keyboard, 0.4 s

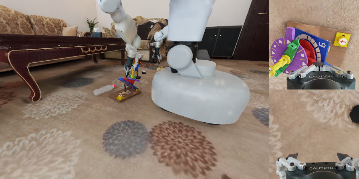R 255 263 1338, -1 100 0, -49 0 87, 100. L -72 296 932, -24 96 16, -54 0 -84, 0. Camera 474, 0 41 91, 100 0 0

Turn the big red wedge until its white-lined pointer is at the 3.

L> a3 f9 w1 j1
